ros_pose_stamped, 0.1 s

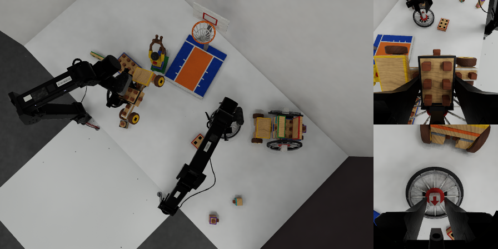R 469 -213 51, 19 -17 -97, -64 -77 1, 41. L 244 151 193, 20 -57 -80, -94 -34 0, 63. Camera 244 -179 1233, 8 7 -99, 71 -70 0
right_pose: {position: {x: 0.4694, y: -0.2128, z: 0.0510}, orientation: {x: 0.933, y: -0.336, z: 0.121, w: 0.048}}
right_gripper: {position: 0.0410}
left_pose: {position: {x: 0.2436, y: 0.1513, z: 0.1930}, orientation: {x: 0.776, y: -0.545, z: 0.259, w: 0.184}}
left_gripper: {position: 0.0631}

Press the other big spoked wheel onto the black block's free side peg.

right_pose: {position: {x: 0.4722, y: -0.2129, z: 0.0437}, orientation: {x: 0.933, y: -0.334, z: 0.122, w: 0.047}}
right_gripper: {position: 0.0404}
left_pose: {position: {x: 0.2436, y: 0.1514, z: 0.1931}, orientation: {x: 0.776, y: -0.545, z: 0.259, w: 0.184}}
left_gripper: {position: 0.0222}
